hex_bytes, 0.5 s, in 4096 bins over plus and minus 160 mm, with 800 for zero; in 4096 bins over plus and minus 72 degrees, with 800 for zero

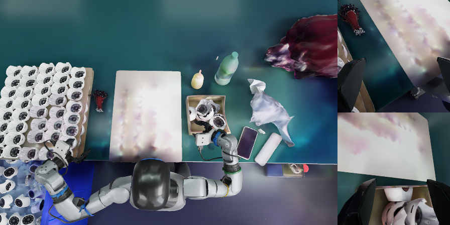R 112 914 204, -71 55 45, 4 -60 80, 58. L -380 864 120, 43 59 68, 86 -6 -50, 82. Camera 1087, -1 96 29, 100 1 0

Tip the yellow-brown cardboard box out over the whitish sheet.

8A886F9FD9AC7943F2751800800800800800800000
